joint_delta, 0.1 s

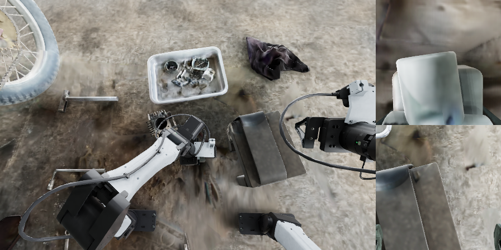R joints -12 77 98 -83 -6 -11, 277 -295 324, 48 1 -87, 0 -100 -1, 98. L joints -37 106 63 -39 17 49, 244 5 29, -7 -31 -95, -100 -3 9, 55. Camera 157 3 726, 30 5 -95, 1 -100 -5

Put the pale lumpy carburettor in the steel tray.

R500500500500500500501 L520463612396514524460
